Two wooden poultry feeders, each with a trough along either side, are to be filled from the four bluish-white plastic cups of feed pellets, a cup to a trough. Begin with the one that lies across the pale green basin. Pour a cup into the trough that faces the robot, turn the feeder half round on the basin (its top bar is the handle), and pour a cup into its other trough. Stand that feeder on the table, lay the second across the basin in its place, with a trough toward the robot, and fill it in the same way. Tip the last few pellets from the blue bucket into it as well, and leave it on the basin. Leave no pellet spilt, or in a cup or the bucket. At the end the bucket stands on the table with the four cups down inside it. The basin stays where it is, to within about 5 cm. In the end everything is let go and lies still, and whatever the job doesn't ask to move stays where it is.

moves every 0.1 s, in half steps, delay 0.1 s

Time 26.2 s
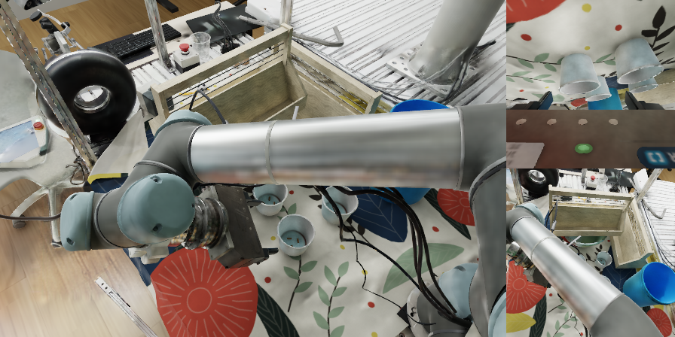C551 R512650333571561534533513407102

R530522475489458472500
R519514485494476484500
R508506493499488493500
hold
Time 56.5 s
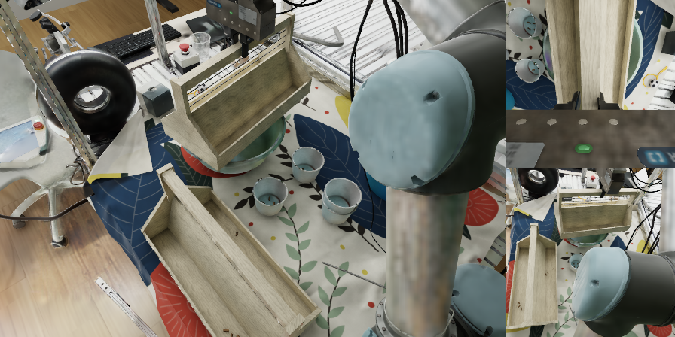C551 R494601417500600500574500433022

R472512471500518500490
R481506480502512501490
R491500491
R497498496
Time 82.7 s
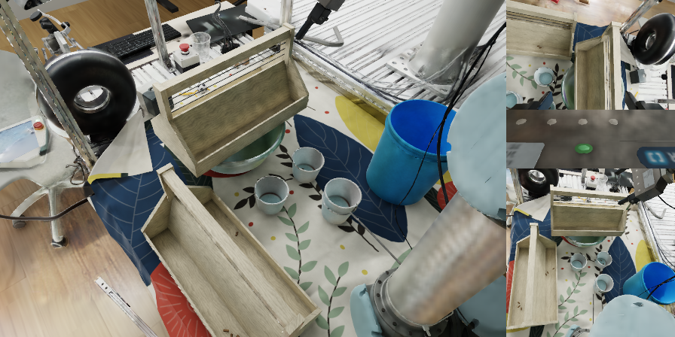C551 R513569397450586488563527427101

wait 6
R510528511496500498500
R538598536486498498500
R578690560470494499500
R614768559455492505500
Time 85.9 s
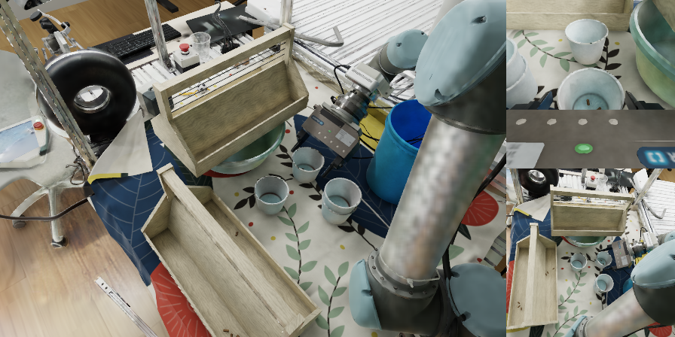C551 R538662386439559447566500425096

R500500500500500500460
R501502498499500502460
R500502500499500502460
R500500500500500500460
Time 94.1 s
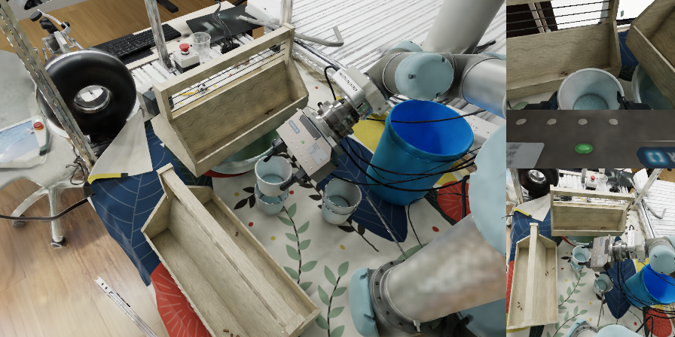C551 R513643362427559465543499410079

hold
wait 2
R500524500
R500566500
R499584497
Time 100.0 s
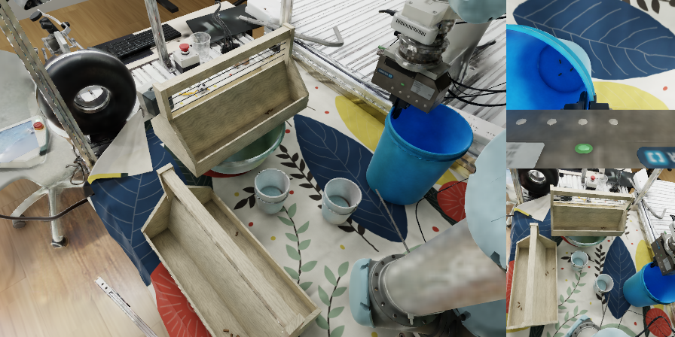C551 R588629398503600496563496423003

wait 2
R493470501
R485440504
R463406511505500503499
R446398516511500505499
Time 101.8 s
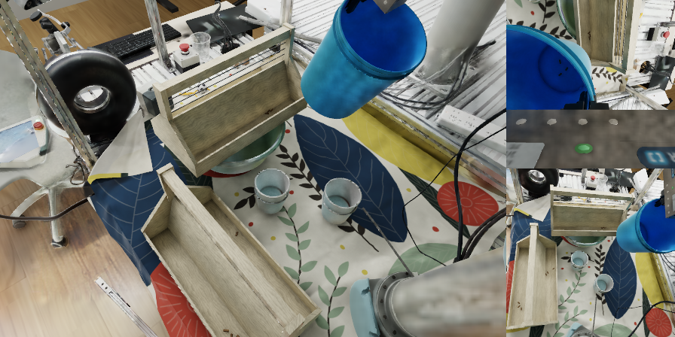C551 R546568410481592535558539428003

R415396524532502517499
R415396524533502518499
R415394524533502518499
R414394521533500518499
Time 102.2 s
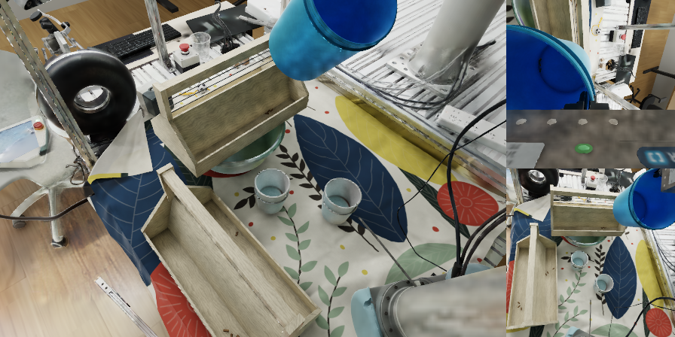C551 R531550415472581552552558437003

R416396522533502518499
R419402521533502518499
R431420518528502516499
R442432514523500513499
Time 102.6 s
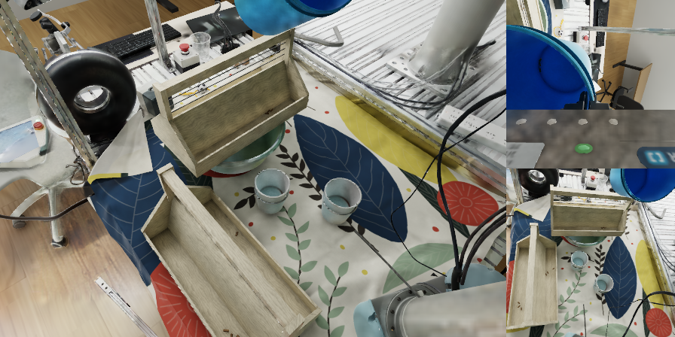C551 R516532419464565567543575451003

R469464509512500508499
R485482504505500503499
R500496500
hold
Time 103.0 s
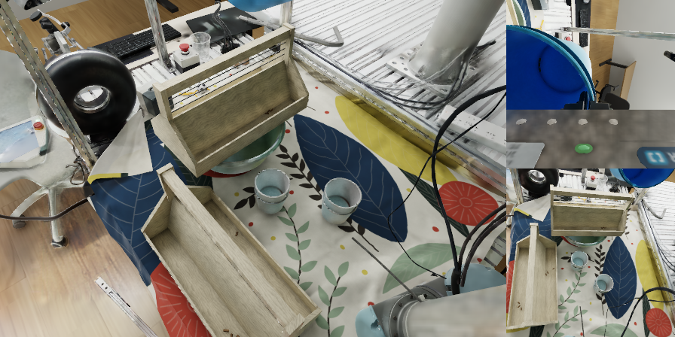C551 R510526421462558572540581456003

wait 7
R499500502
R493504510503500504499
R482510523505498504499
R470522539505498507499
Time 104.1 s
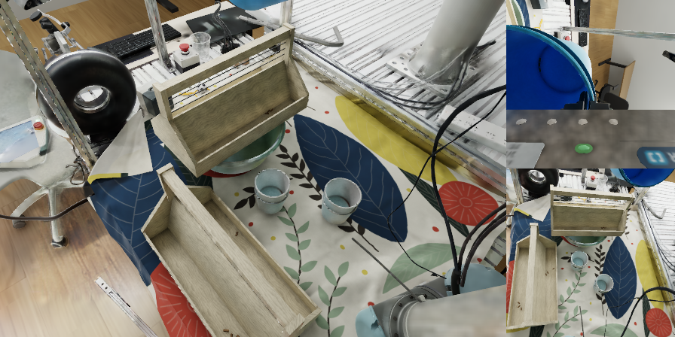C551 R510526422461557572539581457003

R463530549507498508499
R455540556510498511499
R450544558511496514499
R447550559513496515499
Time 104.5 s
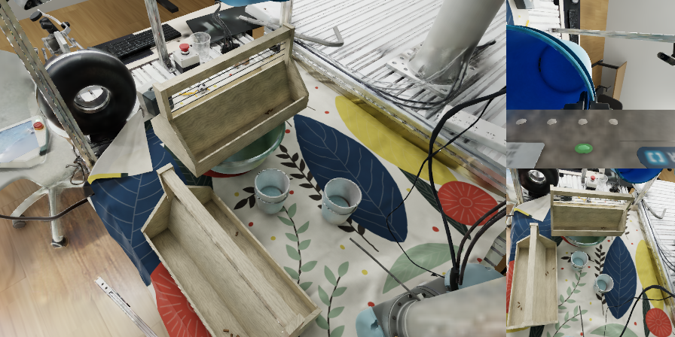C551 R503531430457550575535586463003

R446556556512496517499
R447562550513496515499
R446566543514494518499
R449568533514494518499
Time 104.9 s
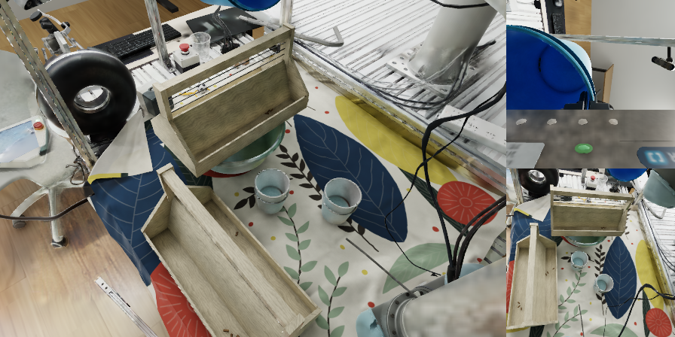C551 R494540440450539577527592471003

R452572526515494519499
R455570514514494518499
R461572503515492516499
R464568492512492517499
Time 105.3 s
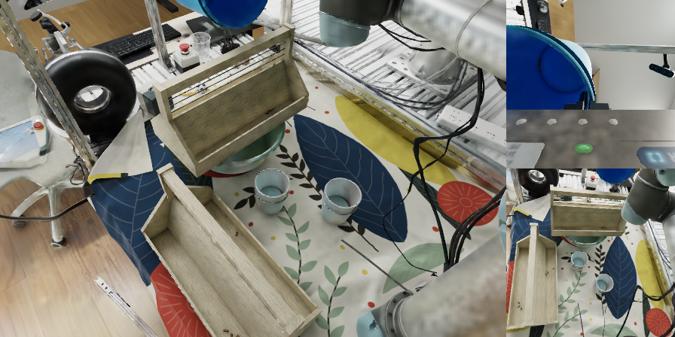C551 R486551444444526579517597481003

R469566485513492515499
R475560479513494515499
R481556475512494512499
R485548471510494511499
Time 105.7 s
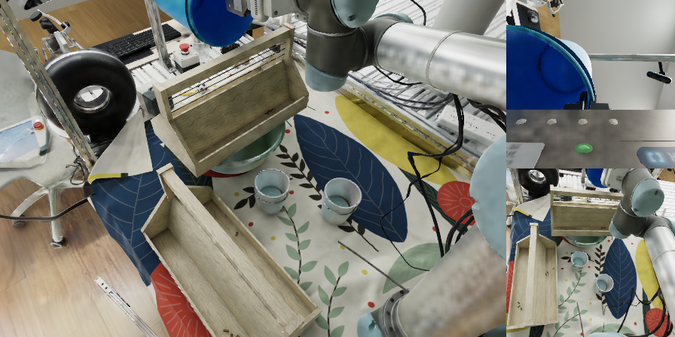C551 R480562441438513578508599490003

R489542472506494510499
R492534476505494509499
R493528481504496506499
R495518487
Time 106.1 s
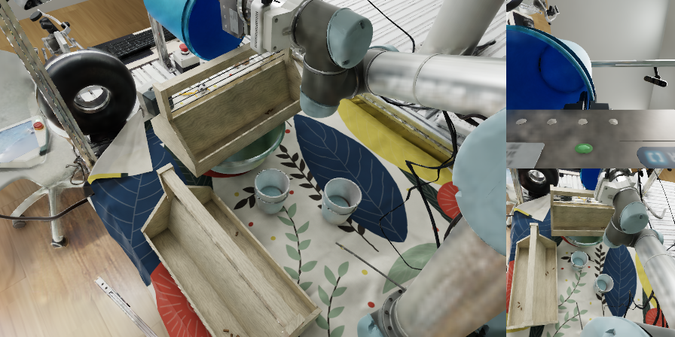C551 R478568436435506576503600495003

R500512496
R501506498
R500504500
R500504500
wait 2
R505502494505500504499
R511500487507500508499
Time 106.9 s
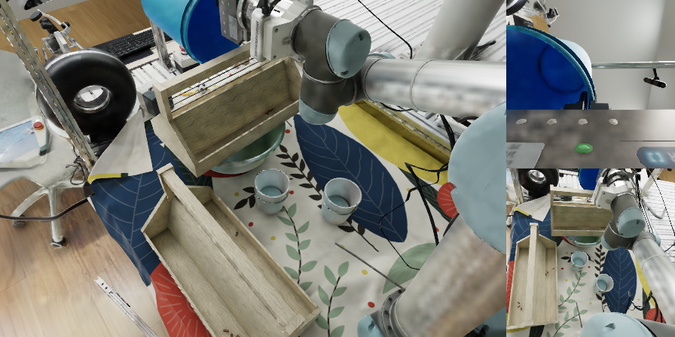C551 R478570435435504575502600496003

R518500480513500511499
R521498479514500511499
R523500476516500512499
R523500476515500514499
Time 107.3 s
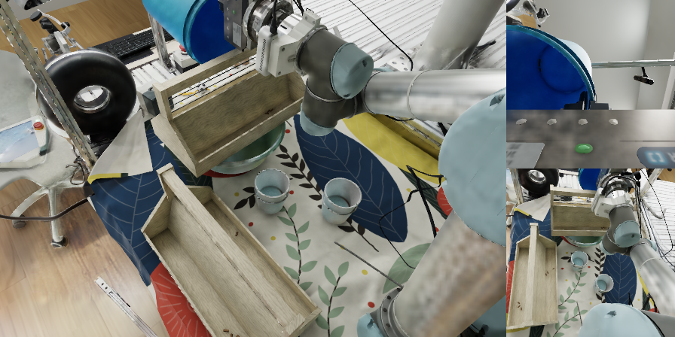C551 R481569431435494575495600504003

R523500476515500514499
R522500477515500514499
R522500477515500514499
R523502476515500514499
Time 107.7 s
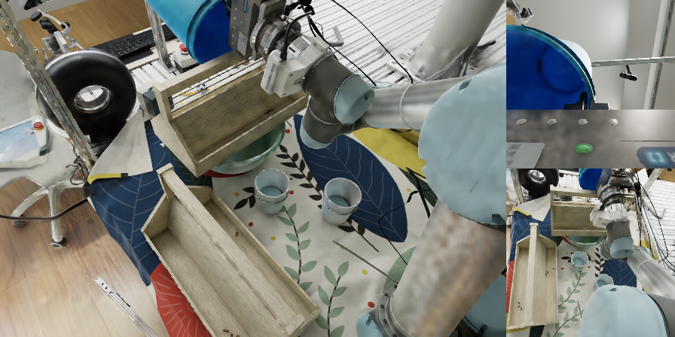C551 R485569427436481574486598514003

R523504476517500515499
R522504477517500515499
R522506477519500516499
R524506478519500516499
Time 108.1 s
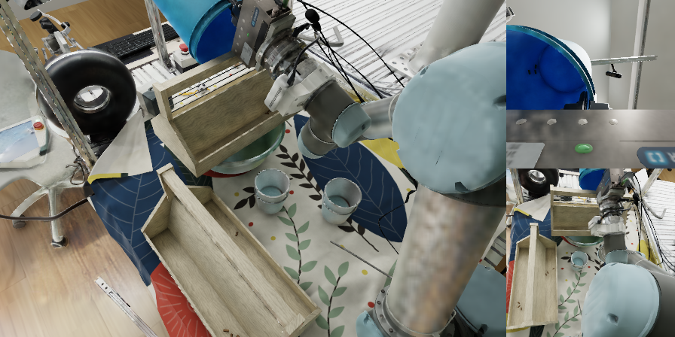C551 R489569422438467571477594524003

R522508477518500518499
R524508478518500518499
R518506480517500515499
R515506483516500512499
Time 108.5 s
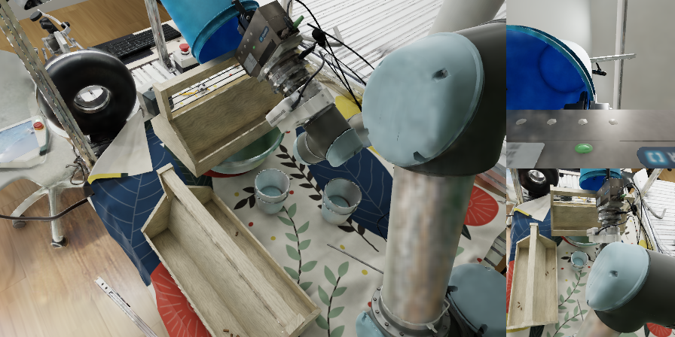C551 R493571418442452566467588535003

R508502493507502508499
R503502499
hold
hold
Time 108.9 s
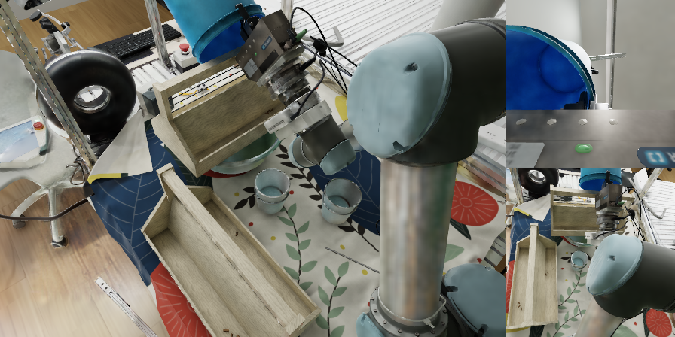C551 R494571416445446564464584539003

hold
hold
R503472504497502496499
R507446508495504493499
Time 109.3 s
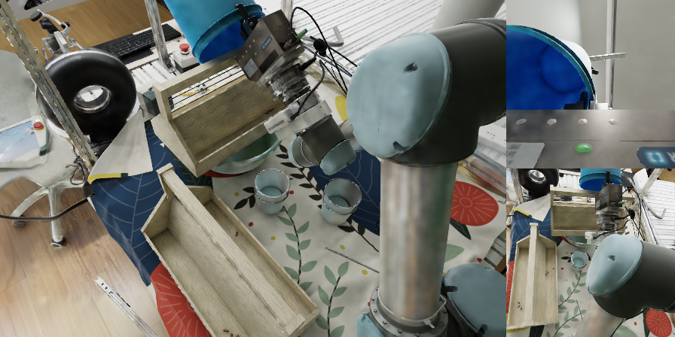C551 R494571417445447564464585539003

R518416518485510486499
R527410526478514481499
R535410534472518475499
R536416535472518475499
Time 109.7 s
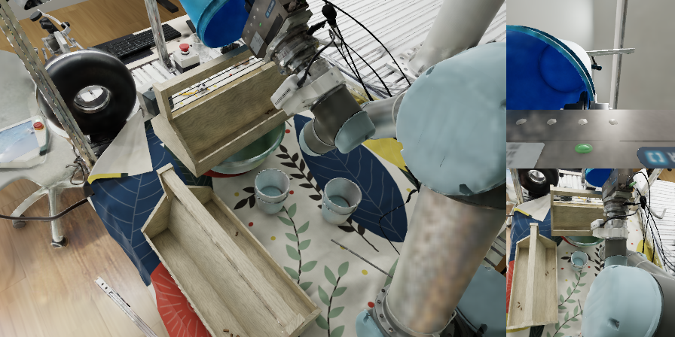C551 R497558420445459573474591532003

R537424538472518475499
R539424539472518475499
R540430541472518475499
R541430540472520475499
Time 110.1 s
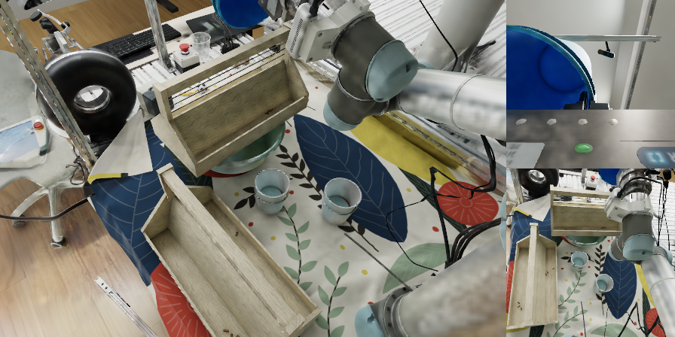C551 R503545427449482584492598516003

R542434542472520475499
R542436542472518475499
R542436542470518475499
R543438541472518475499
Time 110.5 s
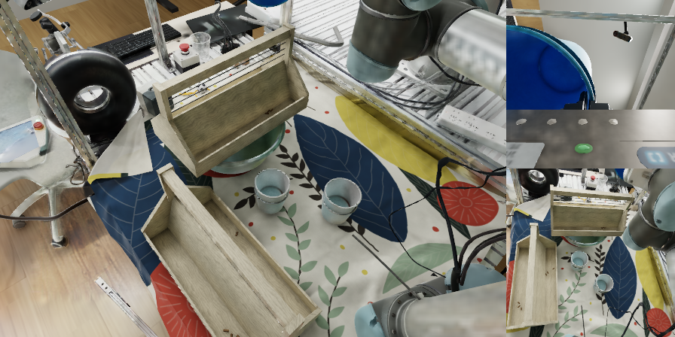C551 R510533435458506591509600497003

R544438541472520475499
R540442541472518475499
R541446544470518475499
R541446544470518475499
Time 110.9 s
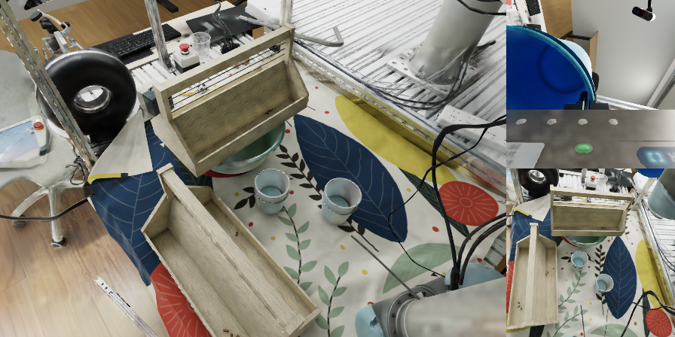C551 R518523443472528592523595478003

R539450543472516475499
R536454540475516479499
R521474526484510488499
R508490511494504495499
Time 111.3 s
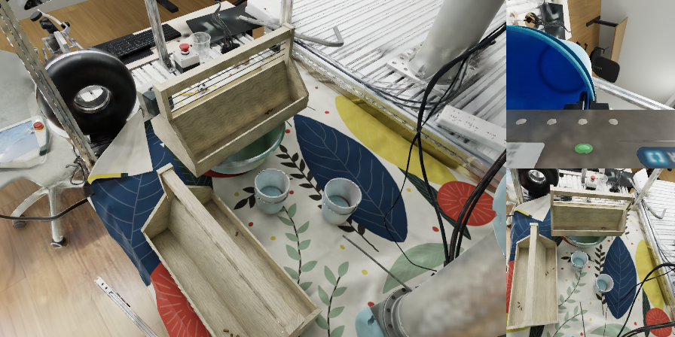C551 R525513450486546588532586460003

R499504502
hold
hold
hold
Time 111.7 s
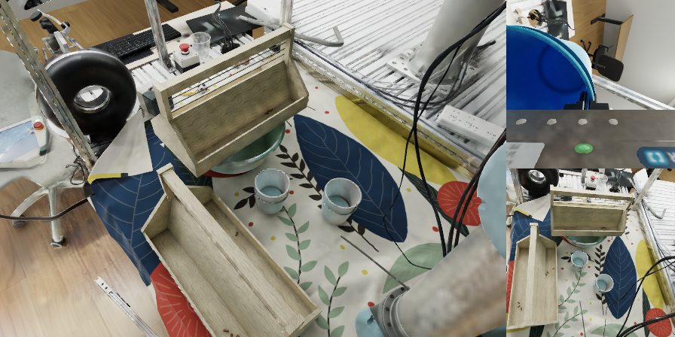C551 R525513451487548587533585458003

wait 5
R508530502494500495499
R529610505476498482499
R564720502449494467499
R597816478426486455499
R574726476448490470499
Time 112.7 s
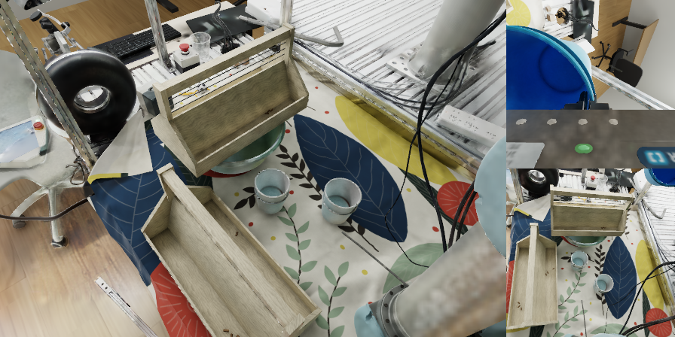C551 R532538451493565576545570444003

R586744437438486472499
R598762394427482476499
R589734403433484479499
R578700380437484488499
